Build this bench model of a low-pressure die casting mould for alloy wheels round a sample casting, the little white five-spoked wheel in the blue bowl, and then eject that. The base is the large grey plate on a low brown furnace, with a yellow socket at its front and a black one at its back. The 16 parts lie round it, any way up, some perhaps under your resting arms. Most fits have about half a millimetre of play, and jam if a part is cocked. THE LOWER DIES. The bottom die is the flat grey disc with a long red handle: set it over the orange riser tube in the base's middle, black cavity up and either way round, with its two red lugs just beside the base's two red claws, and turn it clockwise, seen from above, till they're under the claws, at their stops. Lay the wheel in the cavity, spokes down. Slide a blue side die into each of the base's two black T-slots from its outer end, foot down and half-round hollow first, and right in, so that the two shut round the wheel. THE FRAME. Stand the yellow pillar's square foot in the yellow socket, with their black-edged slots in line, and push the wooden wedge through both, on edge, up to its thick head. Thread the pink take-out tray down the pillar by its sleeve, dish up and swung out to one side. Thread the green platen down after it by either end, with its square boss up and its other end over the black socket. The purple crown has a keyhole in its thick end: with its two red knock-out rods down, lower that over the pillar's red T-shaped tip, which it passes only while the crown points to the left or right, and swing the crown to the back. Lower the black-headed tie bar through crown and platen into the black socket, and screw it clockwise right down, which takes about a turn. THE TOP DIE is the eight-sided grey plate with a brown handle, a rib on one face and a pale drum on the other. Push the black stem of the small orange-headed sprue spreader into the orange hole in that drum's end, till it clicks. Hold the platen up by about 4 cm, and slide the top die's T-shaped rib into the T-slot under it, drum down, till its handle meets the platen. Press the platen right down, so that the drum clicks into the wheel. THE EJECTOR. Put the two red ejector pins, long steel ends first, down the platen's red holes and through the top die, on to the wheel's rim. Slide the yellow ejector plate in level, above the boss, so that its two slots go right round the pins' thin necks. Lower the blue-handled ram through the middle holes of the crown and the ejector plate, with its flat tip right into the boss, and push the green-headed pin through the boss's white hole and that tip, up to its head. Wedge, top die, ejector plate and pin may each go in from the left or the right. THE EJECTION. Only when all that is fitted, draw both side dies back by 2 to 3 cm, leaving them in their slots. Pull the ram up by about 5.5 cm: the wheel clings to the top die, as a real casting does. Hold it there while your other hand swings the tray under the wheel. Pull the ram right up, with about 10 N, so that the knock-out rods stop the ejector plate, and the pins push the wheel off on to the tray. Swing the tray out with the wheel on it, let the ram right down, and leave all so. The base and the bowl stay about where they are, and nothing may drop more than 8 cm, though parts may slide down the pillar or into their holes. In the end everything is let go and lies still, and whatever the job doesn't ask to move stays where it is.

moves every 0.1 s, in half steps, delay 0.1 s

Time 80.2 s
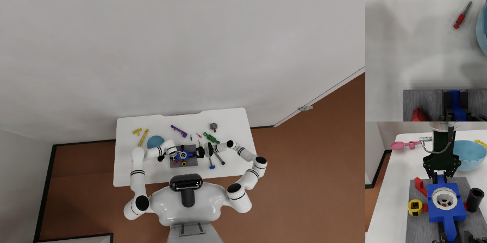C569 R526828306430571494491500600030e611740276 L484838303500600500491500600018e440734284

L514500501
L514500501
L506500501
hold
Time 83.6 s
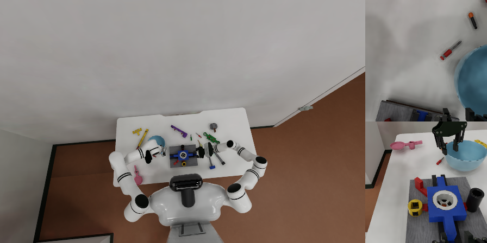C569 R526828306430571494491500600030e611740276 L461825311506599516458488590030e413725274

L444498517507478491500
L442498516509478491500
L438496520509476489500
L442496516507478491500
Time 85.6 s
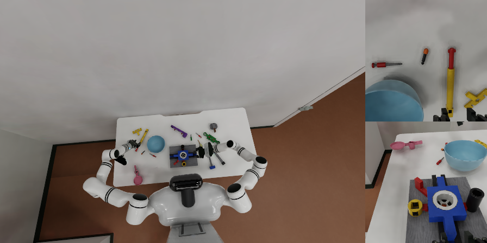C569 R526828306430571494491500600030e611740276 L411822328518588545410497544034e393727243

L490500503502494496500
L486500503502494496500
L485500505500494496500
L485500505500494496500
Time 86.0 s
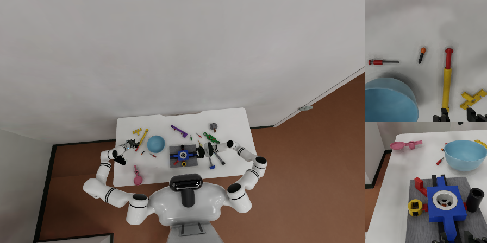C569 R526828306430571494491500600030e611740276 L408822329519587546408499540034e393727242

L492500503
hold
hold
hold
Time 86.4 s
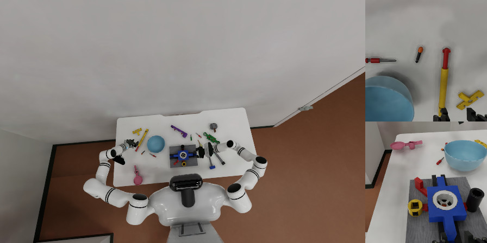C569 R526828306430571494491500600030e611740276 L407822329519586547408499539034e393729242

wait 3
L500520498
L498538496
L497556492
L497566492
L499568492
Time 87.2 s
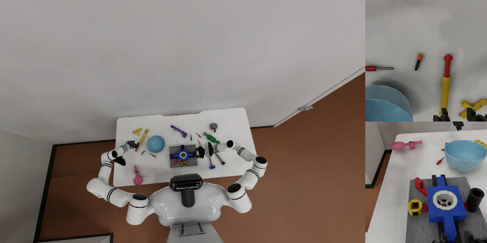C569 R526828306430571494491500600030e611740276 L406832328519586547408499540034e396735242

L499562494
L498538496
L500532502
L499532508
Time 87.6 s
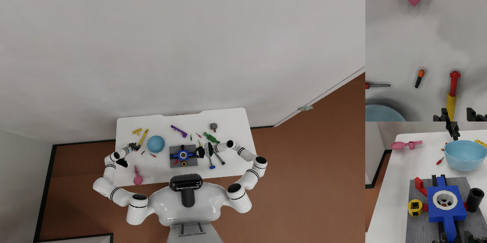C569 R526828306430571494491500600030e611740276 L406842327519586546408499539034e400742244

L505526507
L507518509
L505516513e521522514
L505514513e521520514
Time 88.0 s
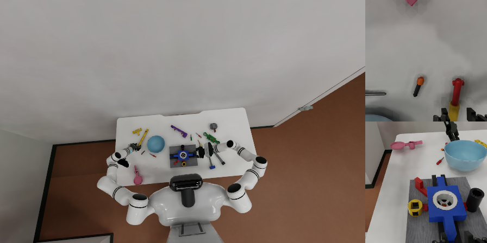C569 R526828306430571494491500600030e611740276 L406847328519586546408499539034e403746246

L505508509
L503506508
L505508511
L507512511
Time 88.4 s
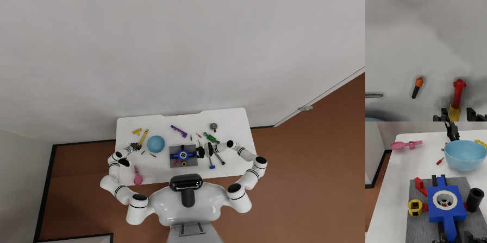C569 R526828306430571494491500600030e611740276 L407849329519586546408499539034e406748248

L505508509
L503504506500502498494
L502500504500502500494
L502500504500500500488
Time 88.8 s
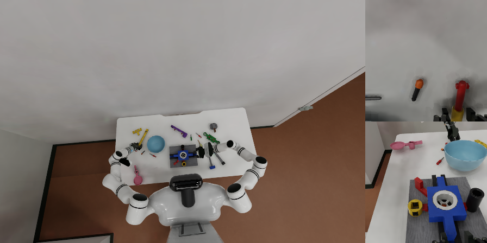C569 R526828306430571494491500600030e611740276 L407850329520586546408500539029e407749250

L502500504502502500491
L500500504500500500495
hold
L502498504
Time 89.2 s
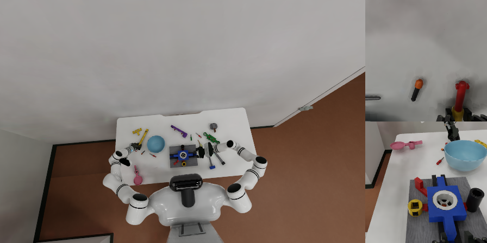C569 R526828306430571494491500600030e611740276 L407851330520586546408500540021e408750250

hold
hold
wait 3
L498500498500500500478
L500500498500500500478
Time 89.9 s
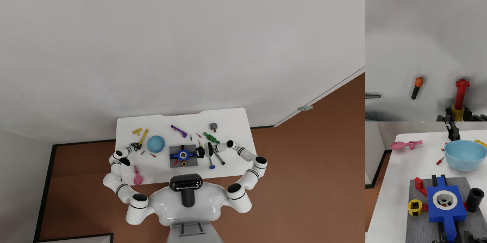C569 R526828306430571494491500600030e611740276 L408850330520586546408500540018e408749250

L500500500500498500483
L498500500500498500483
L498500500502500500483
hold
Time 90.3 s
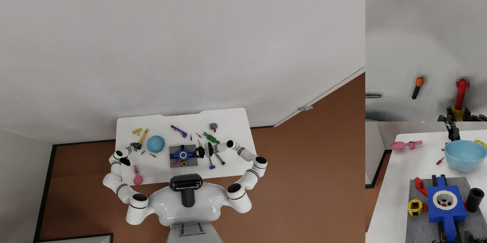C569 R526828306430571494491500600030e611740276 L407850330520586546408499540018e408749250

hold
hold
hold
L500482500
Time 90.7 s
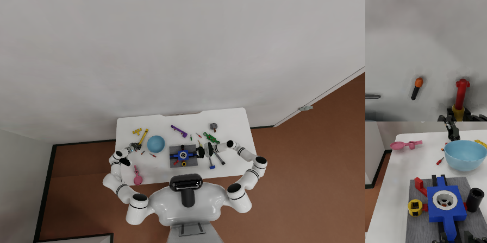C569 R526828306430571494491500600030e611740276 L407850330520586547408500540018e406749249

L500462500
L504444496498500498490
L511438493496496496490
L527442489495492489490
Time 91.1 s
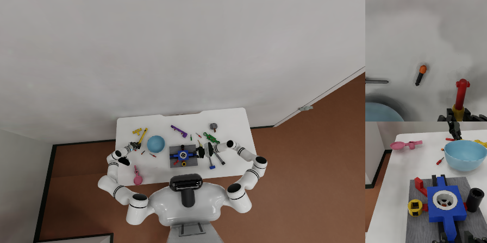C569 R526828306430571494491500600030e611740276 L409841330521586546407503536018e402744246

L540450484494488483490
L550452479490482477490
L554448477488480475490
L556446477486482475490e486482481
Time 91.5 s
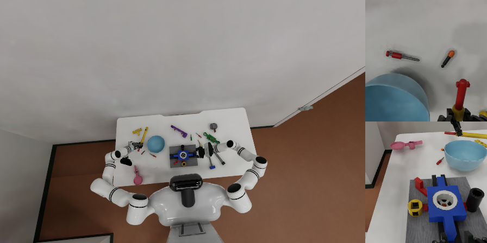C569 R526828306430571494491500600030e611740276 L419830326529585544405521521018e396737242

L554446477486480477490e488484481
L554446479486480477490
L556448477486480477490
L554452477484480476490
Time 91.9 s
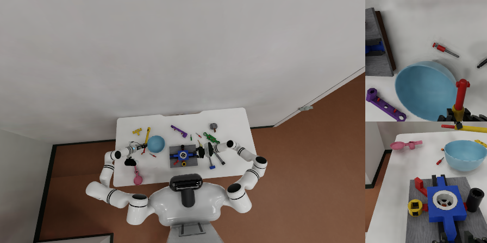C569 R526828306430571494491500600030e611740276 L431819322537584540408540502018e394733239

L556456477484482476490
L554460479484480476490
L554464477484480476490
L553468475482480476490e499502492
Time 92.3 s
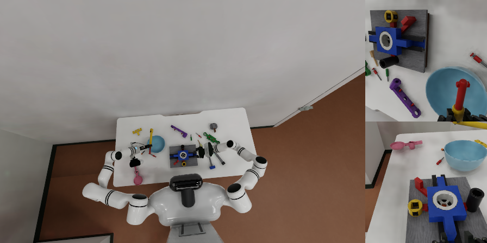C569 R526828306430571494491500600030e611740276 L441812318545581537417553485018e393730238

L554470477480480476490e501506494
L556472477480482478490
L559472476480482478490
L556472477480482478490
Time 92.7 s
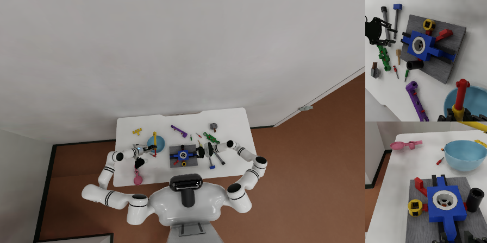C569 R526828306430571494491500600030e611740276 L453805312554578532433563461018e392730236

L554472477480482478490
L552472477478482480490
L553474475476484480490
L554472477478484480490e504512502
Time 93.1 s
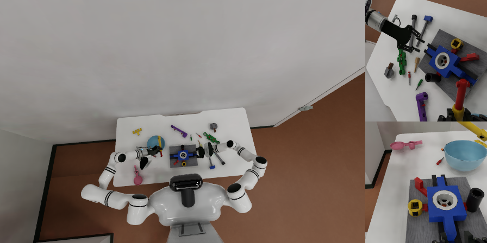C569 R526828306430571494491500600030e611740276 L464800308562573528451564441018e392729237

L553474475476484480490e504514500
L555474475476486480490
L553476475476484480490
L557478475476484482490
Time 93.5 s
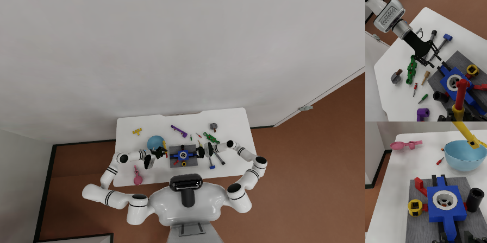C569 R526828306430571494491500600030e611740276 L475795303569568524469557424018e393731237

L555482473474486481490
L555484475474488481490
L553488475472486481490
L553492475472486481490e512530503
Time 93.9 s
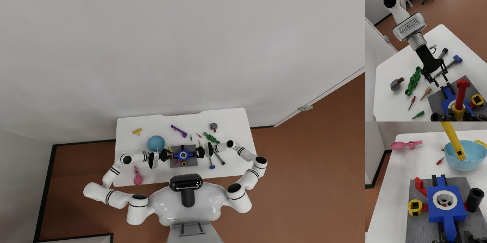C569 R526828306430571494491500600030e611740276 L484792298575564519484545412018e393732238

L553496475472488481490e514536501
L553500473472488483490
L551502473470488483490
L549500475471490485490
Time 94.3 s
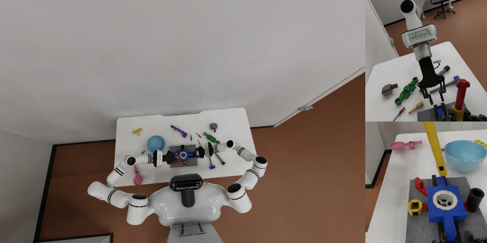C569 R526828306430571494491500600030e611740276 L496792292581557513500523403018e396738239

L540500480475490488490
L532500485483494490490
L527500487485496490490e512524499
L521502490487496493490e512522497
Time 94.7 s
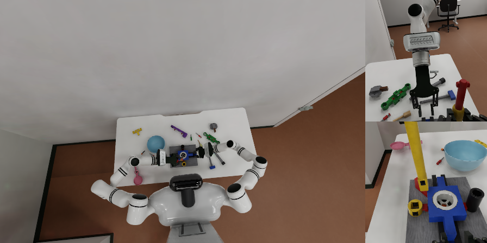C569 R526828306430571494491500600030e611740276 L502792289584553510506509401018e398740240

L517504492488496495490
L511502495492496497490
L506508499
L504512498
